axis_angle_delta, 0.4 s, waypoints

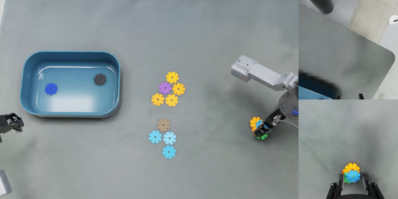R 326 -246 23, -10 9 -99, 72 -68 -14, 40. L 269 327 123, 0 0 -100, -46 89 0, 40. Camera 147 -3 864, 27 4 -96, 4 -100 -3

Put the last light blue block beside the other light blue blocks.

right position: 0.0 0.1 -0.8; rotation: 0.23 0.41 -0.88 0.1; gripper: 3.4
left rotation: -0.39 -0.92 0.01 0.1; gripper: 4.1
